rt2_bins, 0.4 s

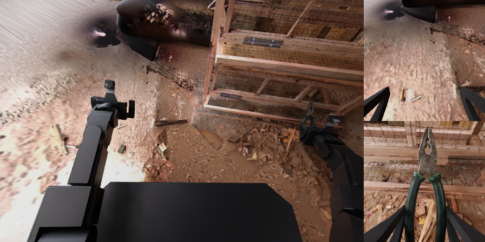R 543 -523 153, 84 -12 -53, -15 -99 0, 54. L 601 274 250, 83 8 -56, -1 -99 -15, 99. Base. Camera 219 24 769, 50 0 -87, 1 -100 1

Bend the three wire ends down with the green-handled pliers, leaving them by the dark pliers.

0 128 128 128 128 128 128 222 128 128 128 128 128 128 2 128 144 129
